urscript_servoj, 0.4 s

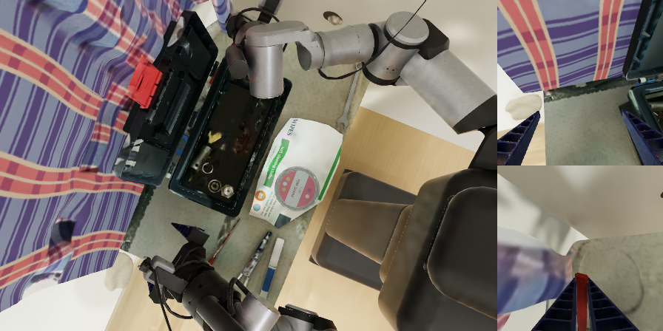R joints -73 -46 41 -74 -31 100 35, 561 -356 124, 35 -57 -75, -91 -2 -41, 14. L joints -43 20 10 -121 21 100 85, 532 205 200, 80 -15 -58, -20 -98 -1, 103. Camera 398 19 984, 3 -6 -100, -93 -38 0
servoj([-1.2666, -0.8109, 0.7233, -1.2915, -0.5405, 1.7514, 0.6100]) # right
rq_move(221) # right
servoj([-0.7429, 0.3577, 0.1748, -2.1040, 0.3674, 1.7483, 1.4796]) # left
rq_move(0) # left

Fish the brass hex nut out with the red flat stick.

servoj([-1.3138, -0.7788, 0.7394, -1.1677, -0.5735, 1.8652, 0.8030]) # right
rq_move(255) # right
